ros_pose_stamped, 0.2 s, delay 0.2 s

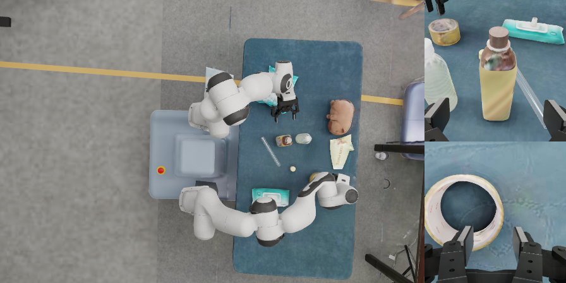R 682 -73 92, 2 2 -100, 98 -18 1, 38. L 375 263 189, 25 -81 -53, -96 -29 0, 85. Camera -56 107 2014, 3 0 -100, 99 11 3
right_pose: {position: {x: 0.6816, y: -0.0732, z: 0.0920}, orientation: {x: -0.768, y: -0.640, z: -0.012, w: 0.002}}
right_gripper: {position: 0.0382}
left_pose: {position: {x: 0.3755, y: 0.2632, z: 0.1893}, orientation: {x: 0.704, y: -0.519, z: 0.389, w: 0.289}}
left_gripper: {position: 0.0850}

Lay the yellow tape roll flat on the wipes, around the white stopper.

right_pose: {position: {x: 0.6922, y: -0.0628, z: 0.1051}, orientation: {x: -0.766, y: -0.642, z: 0.000, w: -0.001}}
right_gripper: {position: 0.0378}
left_pose: {position: {x: 0.3754, y: 0.2631, z: 0.1893}, orientation: {x: 0.704, y: -0.519, z: 0.389, w: 0.289}}
left_gripper: {position: 0.0845}
